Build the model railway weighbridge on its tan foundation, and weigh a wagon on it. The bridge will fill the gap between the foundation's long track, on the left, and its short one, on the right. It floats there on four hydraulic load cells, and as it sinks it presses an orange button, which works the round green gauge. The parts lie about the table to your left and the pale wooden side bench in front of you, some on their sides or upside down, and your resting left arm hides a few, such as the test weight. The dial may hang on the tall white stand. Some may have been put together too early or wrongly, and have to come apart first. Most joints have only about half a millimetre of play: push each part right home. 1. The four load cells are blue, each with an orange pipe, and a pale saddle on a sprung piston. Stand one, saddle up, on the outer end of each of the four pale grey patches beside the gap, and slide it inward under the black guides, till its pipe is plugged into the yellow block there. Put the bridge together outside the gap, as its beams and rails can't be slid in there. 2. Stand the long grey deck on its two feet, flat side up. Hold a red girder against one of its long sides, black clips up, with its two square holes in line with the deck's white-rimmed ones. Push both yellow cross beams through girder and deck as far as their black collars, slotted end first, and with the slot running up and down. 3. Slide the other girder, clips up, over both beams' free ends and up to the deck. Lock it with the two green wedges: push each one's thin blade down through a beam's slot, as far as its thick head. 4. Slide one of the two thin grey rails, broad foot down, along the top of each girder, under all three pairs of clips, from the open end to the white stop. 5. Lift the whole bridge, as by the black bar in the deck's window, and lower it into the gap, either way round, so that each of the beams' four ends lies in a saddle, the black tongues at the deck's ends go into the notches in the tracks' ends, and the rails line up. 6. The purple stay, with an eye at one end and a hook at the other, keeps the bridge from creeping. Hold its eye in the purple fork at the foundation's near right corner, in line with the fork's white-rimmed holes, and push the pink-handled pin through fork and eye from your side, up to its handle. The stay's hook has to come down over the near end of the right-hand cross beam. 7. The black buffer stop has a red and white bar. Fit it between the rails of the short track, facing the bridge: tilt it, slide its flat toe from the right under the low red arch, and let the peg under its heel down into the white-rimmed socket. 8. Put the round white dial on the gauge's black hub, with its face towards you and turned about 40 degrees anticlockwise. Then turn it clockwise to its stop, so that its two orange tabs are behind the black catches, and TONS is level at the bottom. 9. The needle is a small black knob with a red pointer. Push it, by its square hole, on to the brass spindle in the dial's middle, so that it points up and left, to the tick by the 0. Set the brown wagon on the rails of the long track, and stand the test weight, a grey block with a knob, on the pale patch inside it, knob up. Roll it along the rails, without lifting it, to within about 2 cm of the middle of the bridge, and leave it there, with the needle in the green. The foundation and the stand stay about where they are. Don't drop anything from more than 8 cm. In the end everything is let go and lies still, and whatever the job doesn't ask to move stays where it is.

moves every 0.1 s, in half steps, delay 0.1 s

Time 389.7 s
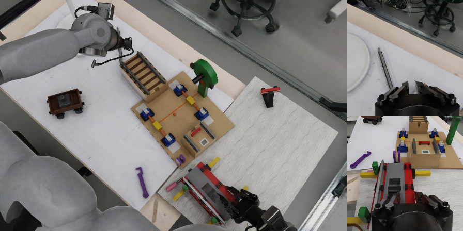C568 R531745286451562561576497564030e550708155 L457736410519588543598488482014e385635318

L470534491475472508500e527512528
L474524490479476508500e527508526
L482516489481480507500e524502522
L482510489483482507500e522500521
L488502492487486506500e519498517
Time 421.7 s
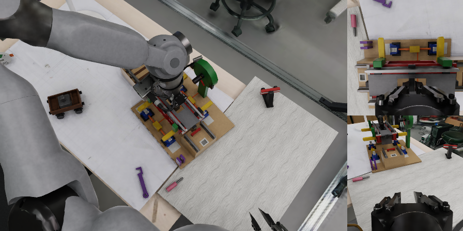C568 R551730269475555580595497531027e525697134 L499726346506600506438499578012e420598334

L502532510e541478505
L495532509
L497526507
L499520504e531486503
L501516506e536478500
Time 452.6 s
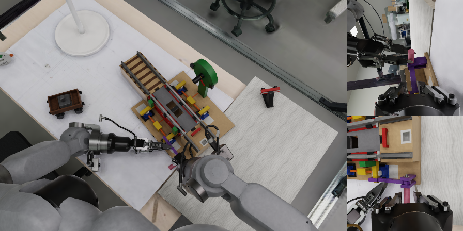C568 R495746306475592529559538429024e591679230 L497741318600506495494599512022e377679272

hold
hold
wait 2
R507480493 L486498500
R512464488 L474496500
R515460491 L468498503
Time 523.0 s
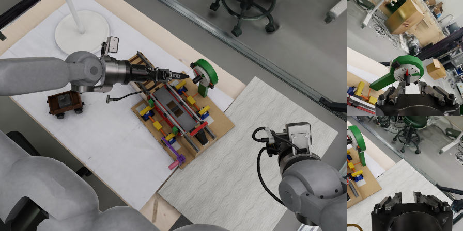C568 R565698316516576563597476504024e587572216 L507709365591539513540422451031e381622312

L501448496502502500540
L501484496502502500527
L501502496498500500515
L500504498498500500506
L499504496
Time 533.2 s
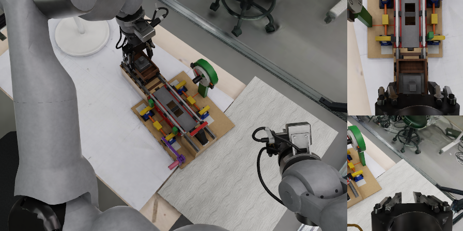C568 R565698316516576563597476504024e587572216 L474729386504600492422498437062e450585333

hold
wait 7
L500500498502500500514
L500500498502500500513
L502500498500500500511
hold
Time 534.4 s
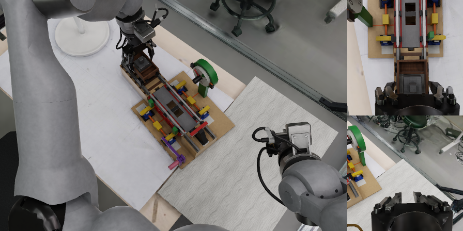C568 R565698316516576563597476504024e587572216 L474729386504600493422499438072e450585332

hold
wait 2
L498480498
L498460500
L506454497
L509460490
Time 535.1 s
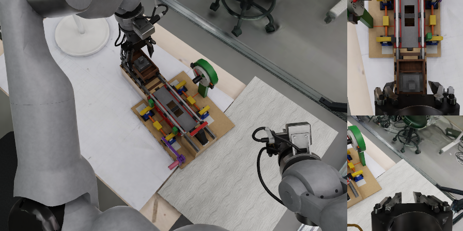C568 R565698316516576563597476504024e587572216 L474724386504600493422499437073e449582331

L513478484500500500483
L515492481500500500483
L515498479500500500488
L512498488
L510500490500500500473e494500499
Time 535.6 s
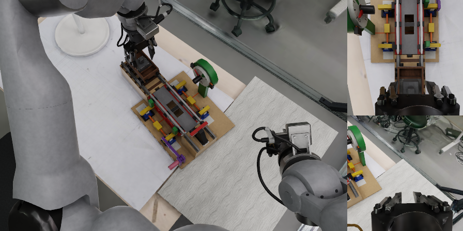C568 R565698316516576563597476504024e587572216 L476720382504600493422499437057e449578328

L509502490500500500473e494500501
L510502490500500500482
L509502490
L510502490
L509504490
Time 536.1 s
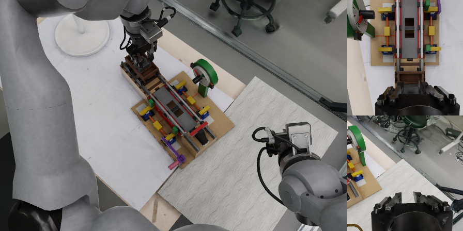C568 R565698316516576563597476504024e587572216 L478721379503600493422498437031e449577327

L508502497
L504500499
hold
hold
L502514500
L500526500
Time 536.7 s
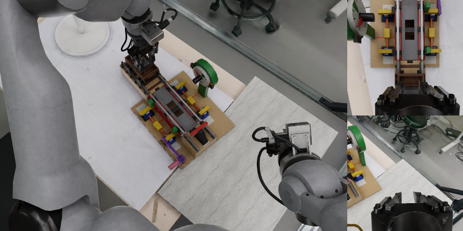C568 R565698316516576563597476504024e587572216 L479721379503600494422499437031e450578327

L501528496
L503524495
L509514490
L511506484
L520500474
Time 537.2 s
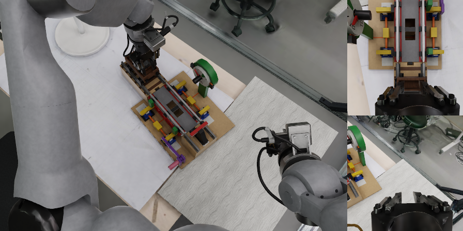C568 R565698316516576563597476504024e587572216 L480727377503600494422498437031e451580329

L527500469
L529500467
L528500465
L528498465
L528498465
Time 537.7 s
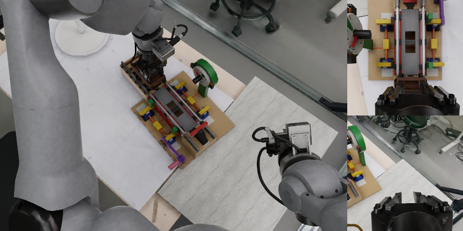C568 R565698316516576563597476504024e587572216 L486727370503600494422498437031e454577327

L527500467
L527500467
L528500465
L528500465
L528500465
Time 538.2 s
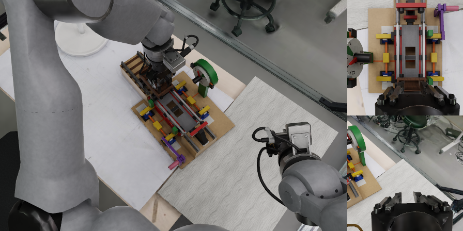C568 R565698316516576563597476504024e587572216 L492727362503600494422498437031e457575325

L529500467
L529500467
L527500465
L527500465
L527500467
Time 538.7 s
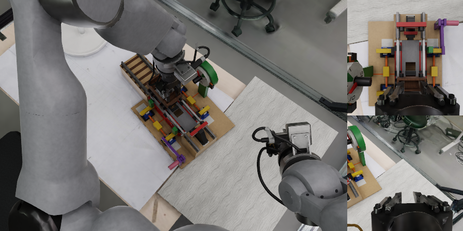C568 R565698316516576563597476504024e587572216 L499727353503600494422498437031e461574323

L517500479
L515500481
L515500481
L514498485
L510498488
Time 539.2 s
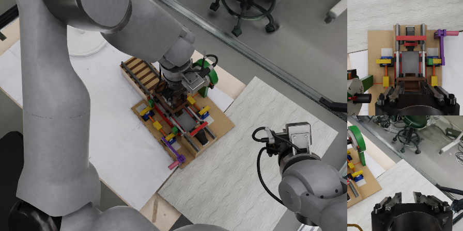C568 R565698316516576563597476504024e587572216 L503727348503600493422498437031e464573322

L510500488
L512500488
L507500493
L507500493e491504506
L507500491e489504506
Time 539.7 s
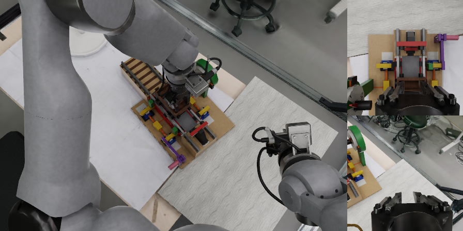C568 R565698316516576563597476504024e587572216 L505727346503600494422499437031e464573321

L508500488
L506500489
L505500493
L504500497
hold
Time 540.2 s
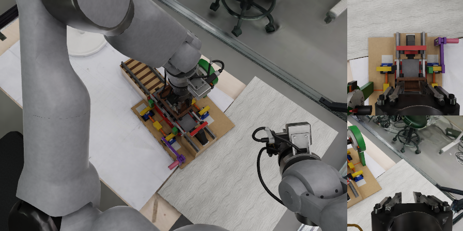C568 R565698316516576563597476504024e587572216 L507727344503600494422498437031e463573321

hold
R500500500500500500540 L498484502
R500500500500500500540 L497468505
R500500500500500500540 L497446507
R500500500500500500532 L497432505
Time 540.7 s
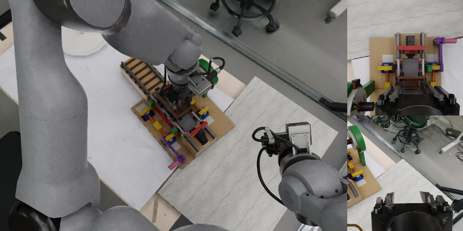C568 R565698316516576563597476504061e587572216 L506723345503600493422498437031e462570319

R500500500500500500521 L501448504
R500500500500500500510 L485458517500500498540
L462458529498500500540
L466460536502498500540
L462474541502500500527
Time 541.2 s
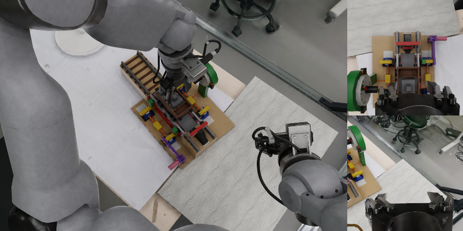C568 R565698316516576563597476504087e587572216 L502710348503600493422498437067e454565314

L451486545500500500515
L444488552500498500506
L463492535
L463492535
L452490541
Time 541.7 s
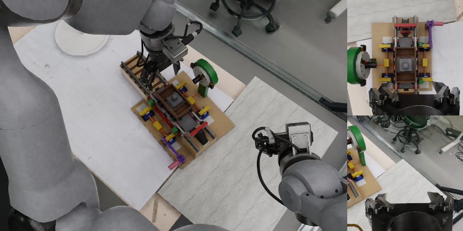C568 R565698316516576563597476504087e587572216 L491707358503600493422498438087e447565314

L448488550
L463492535
L471492529
L470492525
L470494527
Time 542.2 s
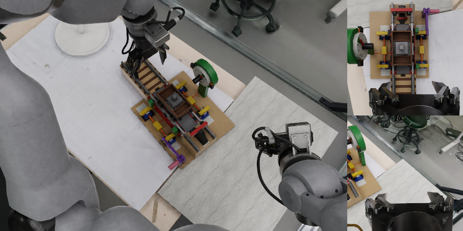C568 R565698316516576563597476504087e587572216 L482705366503600493422498438087e442566315

L477496520
L480496516
L484496513
L486496513
L488498510
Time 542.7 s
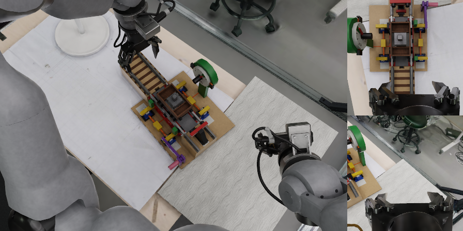C568 R565698316516576563597476504087e587572216 L477704370503600493422498437087e439567316

L488498510
L489498508
L489498508
L491498506
L494498503
